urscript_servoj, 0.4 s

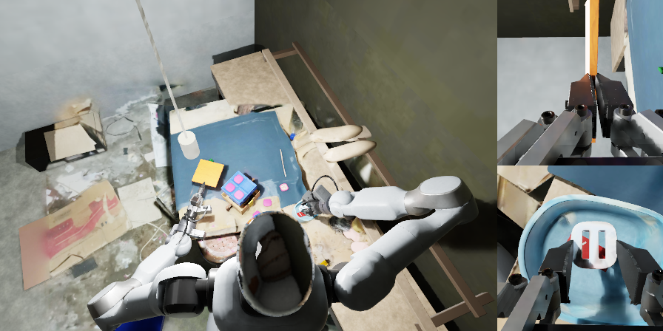R joints 48 34 -127 115 88 -14 8, 390 -214 87, 29 30 -91, 71 -70 0, 36. L joints 68 -36 10 -94 45 9 -38, 498 251 158, 95 -32 5, 4 -2 -100, 6. Camera -86 40 1342, 50 0 -87, -3 -100 -2
servoj([0.8443, 0.5993, -2.2199, 2.0026, 1.5379, -0.2357, 0.1433]) # right
rq_move(161) # right
servoj([1.1894, -0.6310, 0.1671, -1.6346, 0.7888, 0.1625, -0.6669]) # left
rq_move(240) # left

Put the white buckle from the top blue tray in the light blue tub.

servoj([0.7872, 0.6336, -2.1958, 1.9690, 1.5486, -0.2064, 0.1554]) # right
rq_move(255) # right
rq_move(255) # left
